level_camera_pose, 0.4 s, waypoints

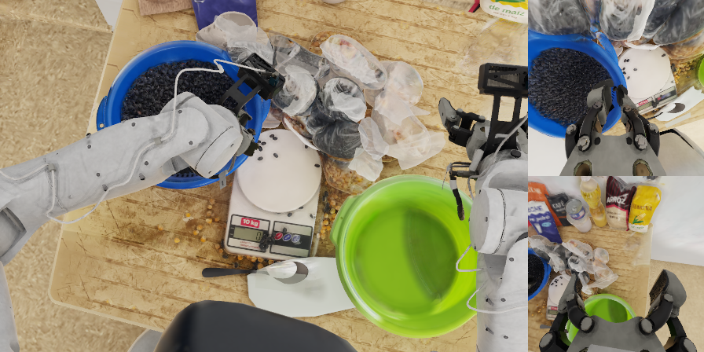R 316 973 297, 7 60 79, 100 0 -9, 120. L -34 1145 300, 22 94 26, 76 0 -65, 5. Camera 1277, 0 98 19, 100 0 0
R579743324507560579600500491120 L491786325522594526576500435005

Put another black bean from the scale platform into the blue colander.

L473802331524594524572500430000
